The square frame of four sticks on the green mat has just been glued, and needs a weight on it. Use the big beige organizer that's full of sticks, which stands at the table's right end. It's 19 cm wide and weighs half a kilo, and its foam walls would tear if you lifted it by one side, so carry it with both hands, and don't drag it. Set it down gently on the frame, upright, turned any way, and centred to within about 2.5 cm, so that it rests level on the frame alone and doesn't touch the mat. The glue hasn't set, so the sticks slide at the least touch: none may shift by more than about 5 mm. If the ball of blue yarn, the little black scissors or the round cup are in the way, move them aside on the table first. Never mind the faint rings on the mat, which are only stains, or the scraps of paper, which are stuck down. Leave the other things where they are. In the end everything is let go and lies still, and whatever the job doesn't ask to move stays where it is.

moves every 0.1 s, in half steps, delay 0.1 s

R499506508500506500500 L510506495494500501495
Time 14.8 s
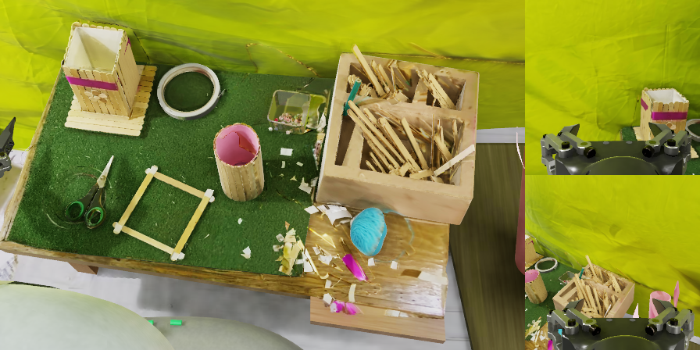C565 R564648326470558576593500537097e558615184 L399686362515528595599504483097e377661201

R498514514498510500500 L519510488488502503495
R491512511498508500500e506468495 L517504490492502503500e458490505
R492512515498508500490e508456495 L517504490492502503489e447488510
R494518517498510498490 L523512485486504504490
R490522521498512500493 L529510485484504502492
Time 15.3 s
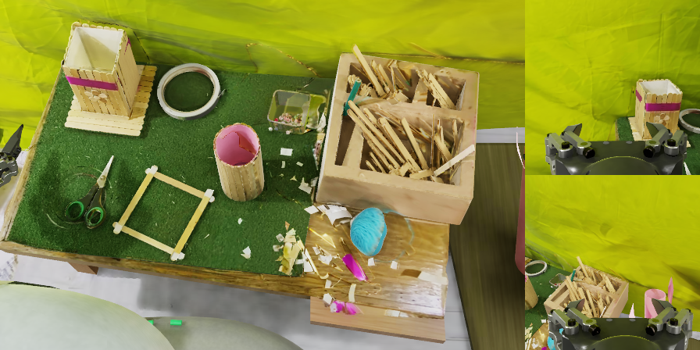C565 R565651330478559578596500528090e559611183 L403689359515538591598505482085e371660202

R488522521498514502500e513474505 L527504487486502504500
R490514515498508502500e517454504 L519502492492502503500e468498516
R489518511494506499491 L515502492492502501491e462498518
R494516519496510498491 L515506490488502503491
R486518524496510500493e526474519 L519504492486502504493
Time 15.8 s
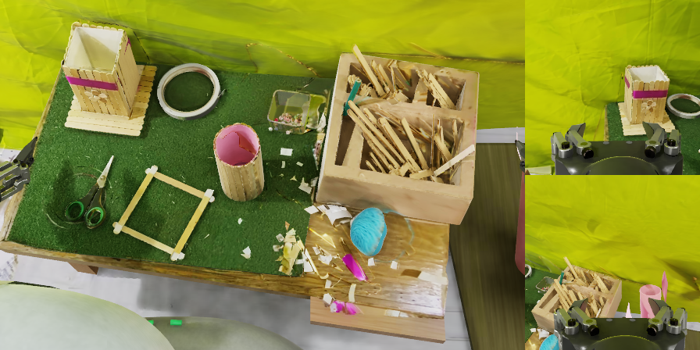C565 R564655334486561578599500517082e562607185 L407692356515548586598505480076e366660206

R488520523496510500500e531460523 L519502492488502503500e483510526
R488522521494510499500 L519502492488502501500e458502535
R488516517496506500500 L515504492490504501500
R488516517496506500491e529468525 L513500495492504503492
R494520519494508501491e536456534 L513504493490502503492e381468587
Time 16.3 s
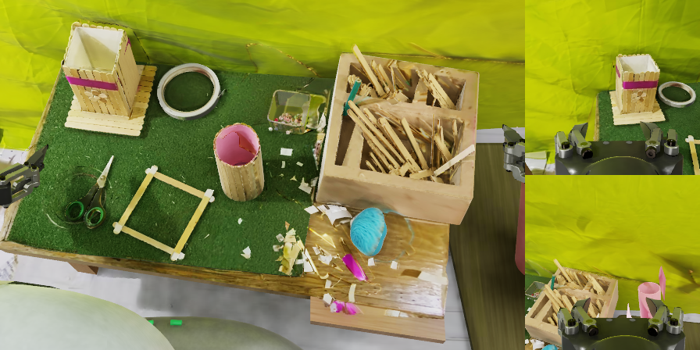C565 R564660339494563577600501506078e569603191 L411693354516557581598504479072e356660215

R488522521492506499493 L515504492489504505494e392466594
R489518525494508499500 L515504492489504505500
R486520524494508501500e537472548 L515504492488504503500
R486520522494506501500e538460552 L515504492488504503500e448476578
R492512515 L508500497494502505500e456474561
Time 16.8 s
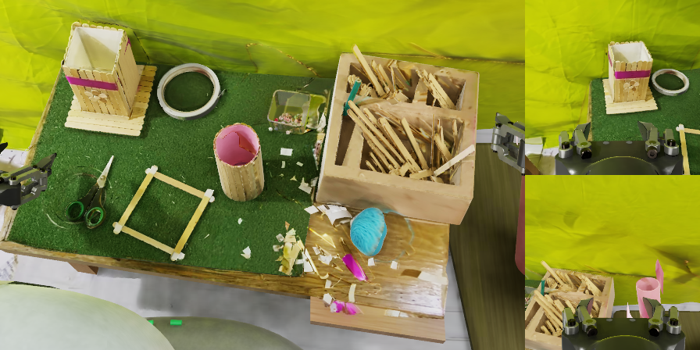C565 R562665344500568574600501498072e577597201 L414695352515567573597504476067e338654234

R492510517494502501490 L508498499496502502493
R496516519492506501490 L511504495490504501493
R495518525492506499492e532488557 L511504495488502503495e477484563
R493520525492506499500e531488561 L510502495490502505500e475480569
R493518527492506499500 L513502495490504503500
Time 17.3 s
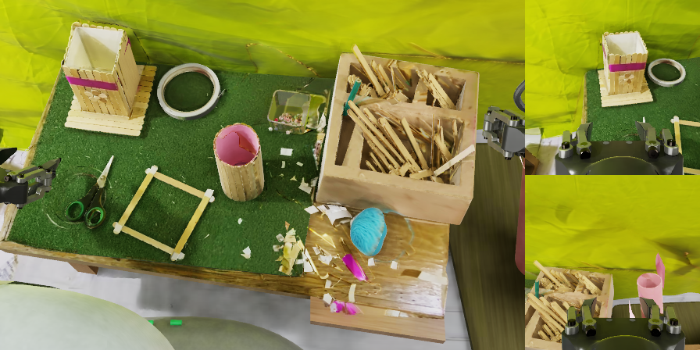C565 R561669348504572569600501493062e583594211 L416696350515573567597504474061e331651248

R491518527490504501500 L511502495490502503500
R494514519494502501500 L508502497492502503500e487484548
R496510521494502501491 L508504497492502503493e487484546
R496516519490504501491 L504504498490502503493
R495518527488504501493 L510506495488502503495
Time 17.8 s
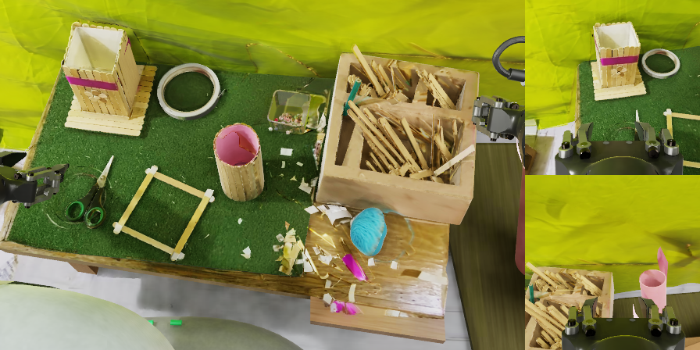C565 R560673353506578563599501488055e588595224 L419697348514579560596504472056e329648261

R493518527490502501500 L510504495488502503500e498488555
R495516529490502499500 L513504495488502503500e498484557
R494516523490504499500 L506504499490502503500
R495514525490502501492 L508506497488502503494
R495516525488500501492 L510506495486502504494
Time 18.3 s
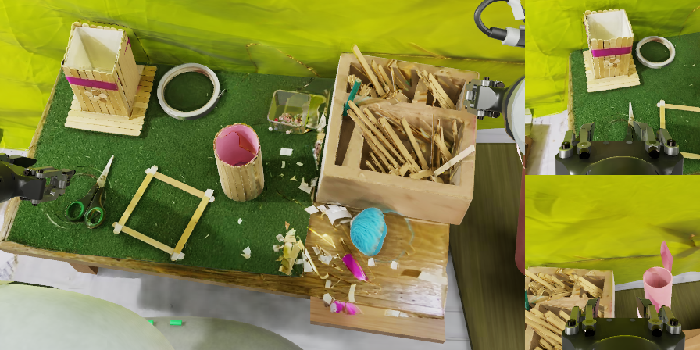C565 R559678358507584555599501485051e591596237 L421699346513586550595503470053e330646272

R499516526488500501494 L512504497488502503500e506486552
R495514525488500501500 L510504499488502503500e503482548
R496512521490502501500 L506504497490502503500
R496510521492502501500 L506502499492500503500
R498508514 L508502497494502501500e498478534
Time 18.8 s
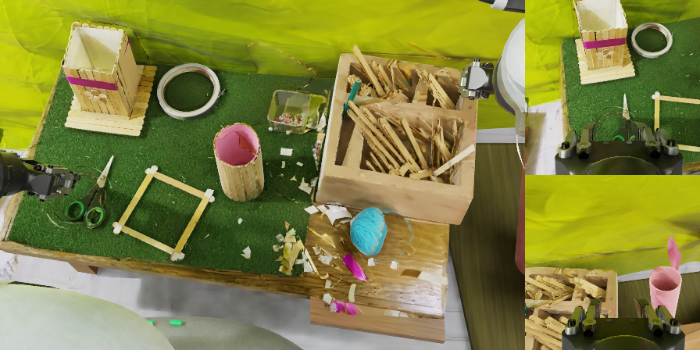C565 R558682362507589546599501483046e593597249 L423700345511590541595502469049e331644282

R499506512494500501494 L508502499494502501495e494468539
R499508510492500501494 L498504498492500503495
R500506516494500501495 L504504498492500503500
R498506514494500501500 L506504499494502503500e502478534
R499506512494500501500 L506502499494502501500e498468538
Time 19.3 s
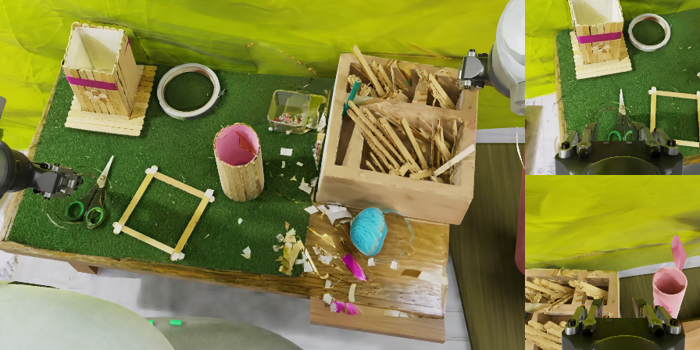C565 R558684365506591541599501483040e593596255 L425700344511593535595501467045e331640288

R499508508494498501500 L500502500494500503500
R498512504494498501500 L502502500494500503500
R498516500492500501500 L506502499494500501500e501474528
R500514502492500501500 L504502500496502500500e498464532
R501508506494500499500 L498502500496500502500
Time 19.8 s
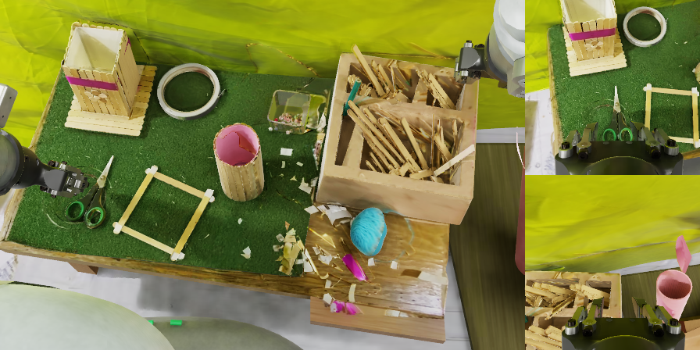C565 R557685367505593537599501483040e592594261 L426701343510595531594501467045e332634295

R500512504494500499500 L500504498494500503500
R498510504494500501500 L504502500494500501500e503474528
R501506506494500501500 L506502499494502501500e501464532
R501508506494498501500 L500502502
R500510504494498501500 L502504500496500502500
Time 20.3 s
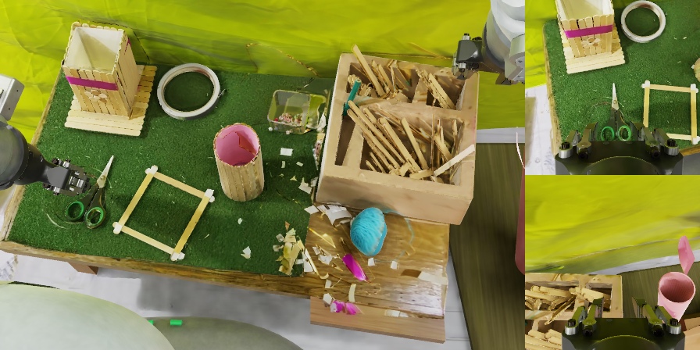C565 R557687369504594533599501483040e591590266 L426701343509596526594500466045e332628301

R502508502 L504502498e505472524
R500506500 Le500472520
L496500502
hold
hold
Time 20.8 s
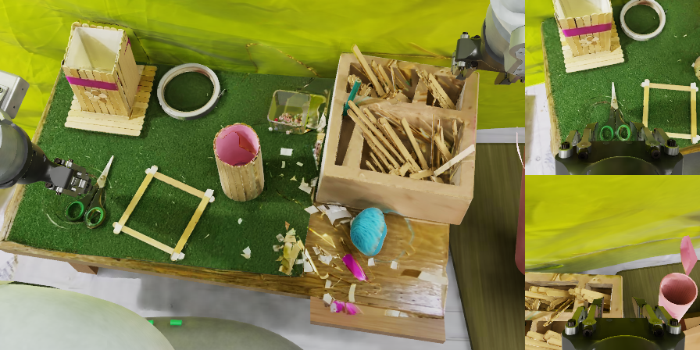C565 R557688369505595531599501484040e590587268 L427702342509596525594500466045e332625304

hold
hold
hold
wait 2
L502520504
L505538506498496500500
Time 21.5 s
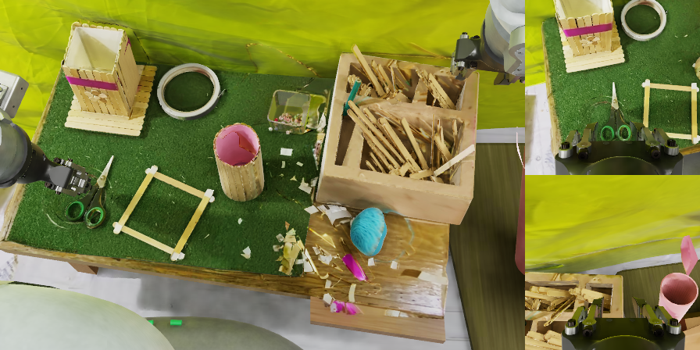C565 R557688369504595531599501484040e590587269 L427702343509596525594500466045e332625304

L507558505e514502517
L509562509500496500500e514498521
L501542508
L503534506500496500500
L507534507
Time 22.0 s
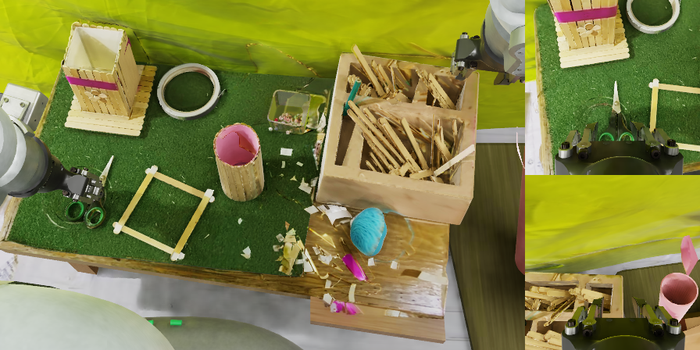C565 R557688369504595531599501484040e590587269 L428714345508597525595500469045e335626306

L506528501e510492517
L504512500500500500493e506484517
L502500502500500500493
L504500500500500500486
L504500500500500500486
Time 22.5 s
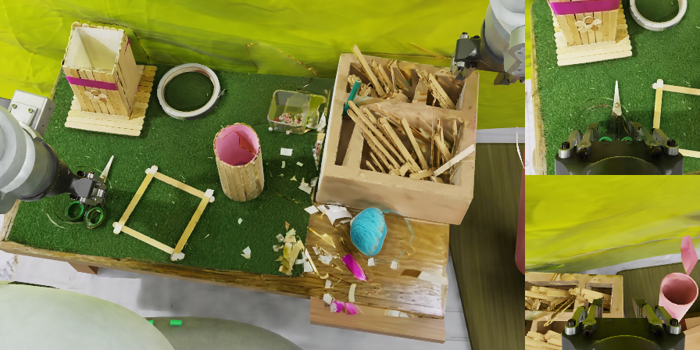C565 R557688369504595531599501484040e590587269 L428718345507597525596500471037e336625308

L504500500500500500486
L500500500500500500486
L500500500500500500486
L500500500500500500486
L500500500500500500493
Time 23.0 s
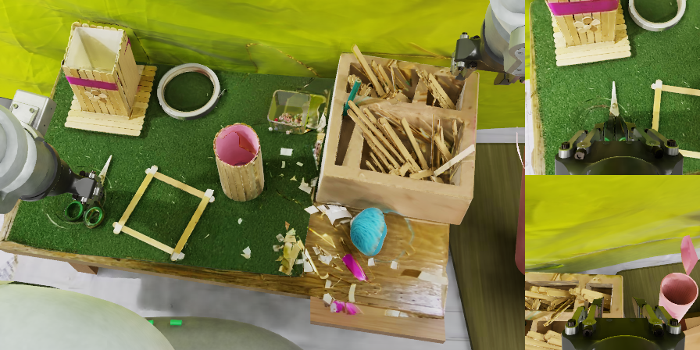C565 R557688369504595531599501484040e590587269 L428718345508597525596500471025e336625308

L500500500500500500493
L500484500500500500493
L500468500
L502458502
L500462502
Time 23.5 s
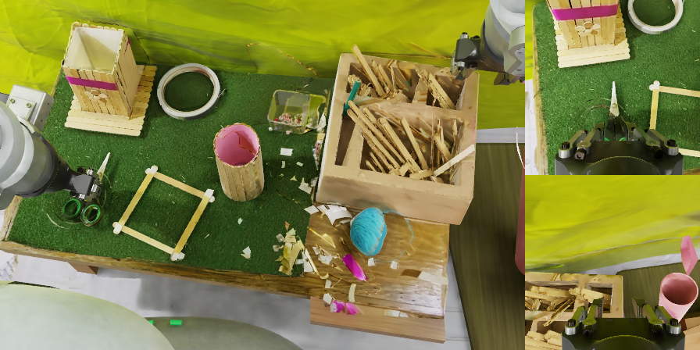C565 R557688369504595531599501484040e590587269 L429713345507597525596500471025e336624309

L500476502e497472510
L498490500e499478510
hold
hold
hold
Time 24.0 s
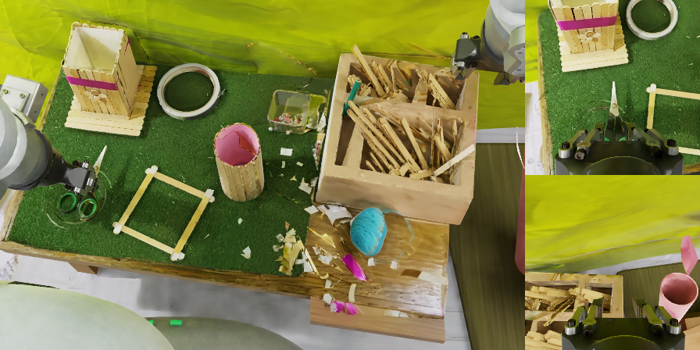C565 R557688369504595531599501484040e590587269 L429710345507597525596500471025e335620309

hold
L486500502
L474498503500504500490
L454500507
L451500507500506500490e467466471
L458502505e474466479
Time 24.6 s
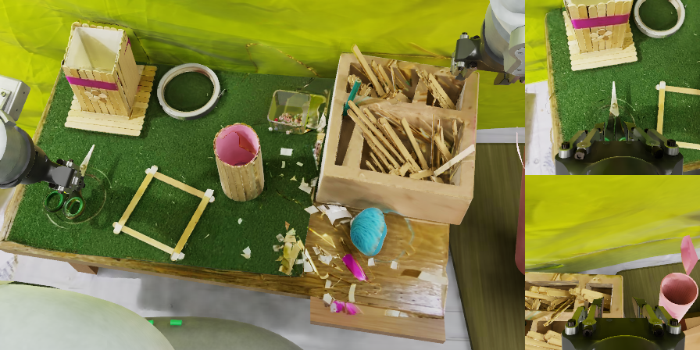C565 R557688369504595531599501484040e590587269 L421710346509597524595499468025e331617306

L470510505
L480520500
L480522502500502502490
L484520500
L486516500e498484504
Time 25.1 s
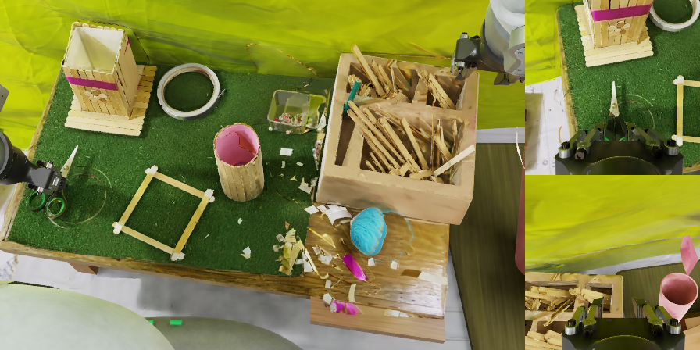C565 R557688369504595531599501484040e590587269 L416713347509596525594500467025e327614302

L492516499e501482508
L494514503
L500516502
L500516500
L500510500500502500516
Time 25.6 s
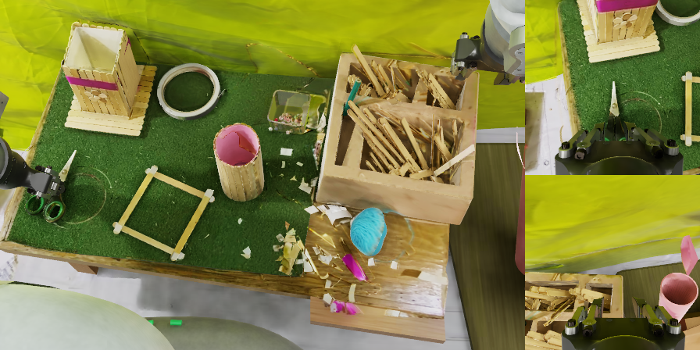C565 R557688369504595531599501484040e590587269 L415717347508597525594500467025e327612303

L500504500500502500516e503492508
L500502500500500500513e503490508
hold
hold
hold
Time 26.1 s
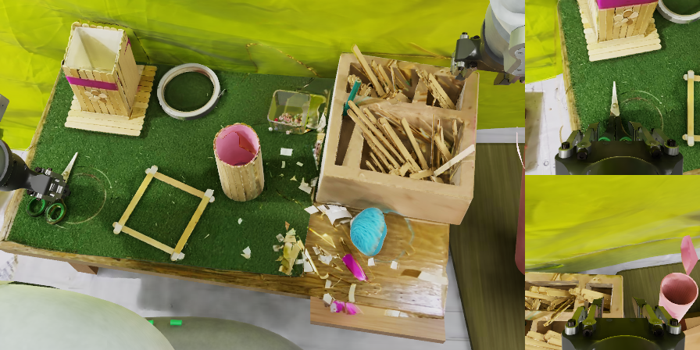C565 R557688369504595531599501484040e590587269 L415717347509596525594500467039e327611303

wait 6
L500482496
L499466494
L499436492
L499416488502504500500
L521416494507516493509
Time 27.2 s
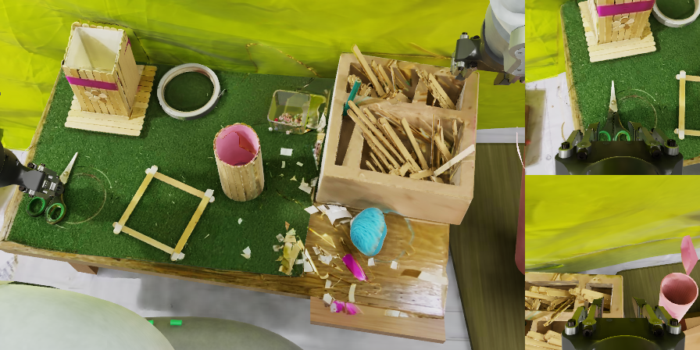C565 R557688369504595531599501484040e590587269 L415707345508597524594500466039e326607302

L544428495511526489509
L554452496513530489515e496474496
L556468500515530488510e500476504
L558480500513532489514
L566480499511532489510
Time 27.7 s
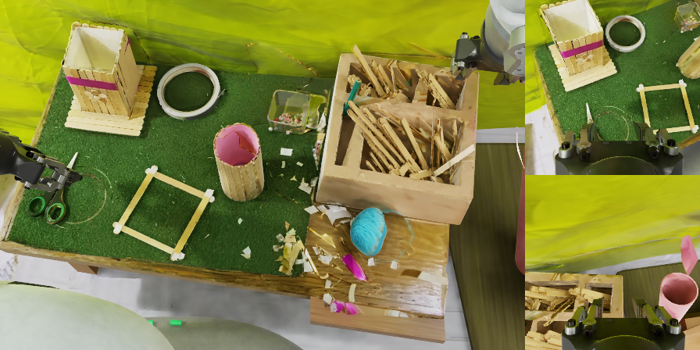C565 R557688369504595531599501484040e590587269 L428695345526592530582496443057e324602301

L568478501511528489515
L571476502511528491510
L550484499507520493506e519474530
L551484503507518493510e522468534
L559482506509520493509
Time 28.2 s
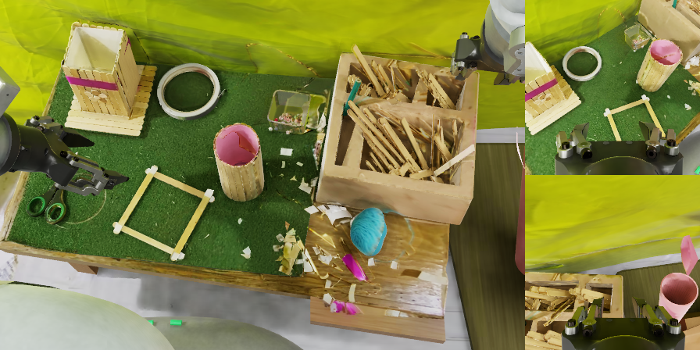C565 R557688369504595531599501484040e590587269 L442691345539587530568495427072e328600306

L559482504509520493507
L557480506509518493510
L565478507509520491508e535470540
L565478505509520491506e539462542
L549484507508516495508
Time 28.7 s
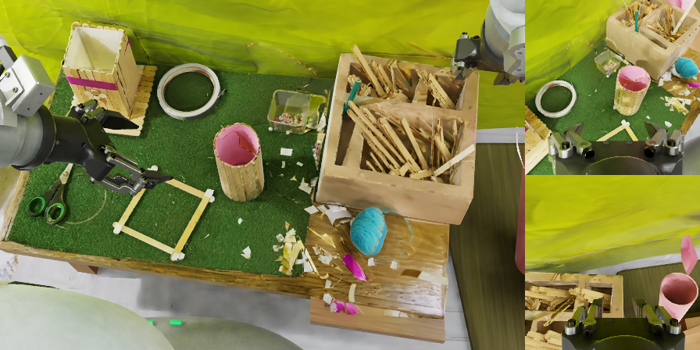C565 R557688369504595531599501484040e590587269 L460686346551581529552497415087e335596315

L543488505506514495507
L537486506506512495506
L531488505506508495500e524470521
L525490503504506498500e524464519
L512496503
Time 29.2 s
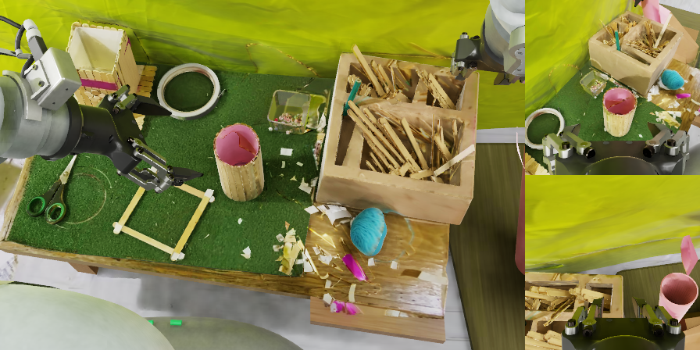C565 R557688369504595531599501484040e590587269 L468683346556578526544499410094e341591321

L510496503502504498500
L512494503
L514494502502504498500e517476510
L516494500502504498500e522470514
L514496502504504500500
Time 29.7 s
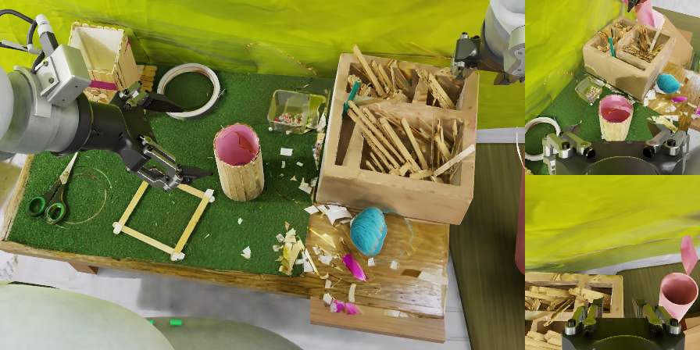C565 R557688369504595531599501484040e590587269 L472682346558577526541499409094e344587323

L508498501
L504498502
L500498504
L500498502
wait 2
L509512505
L515526506
